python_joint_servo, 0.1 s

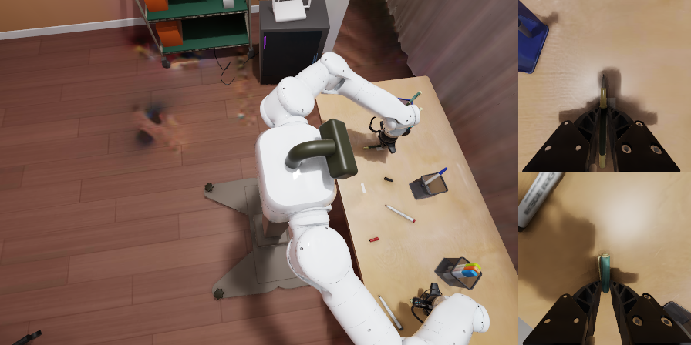R joints -9 -28 -24 -74 -45 -39 33, 463 -425 14, 17 -5 -98, 32 95 0, 11. L joints 32 -47 -13 -79 -128 46 58, 487 226 13, 18 2 -98, 4 -100 -1, 11. Camera -130 -199 1060, 4 33 -94, 99 -13 0
right.servo_j([-0.150, -0.486, -0.416, -1.285, -0.790, -0.689, 0.585])
right.gripper.move(0.011)
left.servo_j([0.561, -0.819, -0.232, -1.377, -2.231, 0.808, 1.016])
left.gripper.move(0.011)

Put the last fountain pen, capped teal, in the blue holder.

right.servo_j([-0.138, -0.477, -0.415, -1.296, -0.780, -0.699, 0.601])
right.gripper.move(0.000)
left.servo_j([0.556, -0.811, -0.235, -1.389, -2.249, 0.811, 1.028])
left.gripper.move(0.000)
